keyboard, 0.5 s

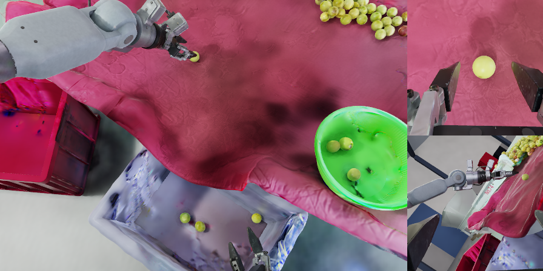R 69 717 26, -35 -17 92, 48 81 34, 101. L -53 790 561, 52 79 34, 55 0 -84, 56. Camera 1166, -1 94 34, 100 1 0

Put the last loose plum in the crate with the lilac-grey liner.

L> d6 f25 w3
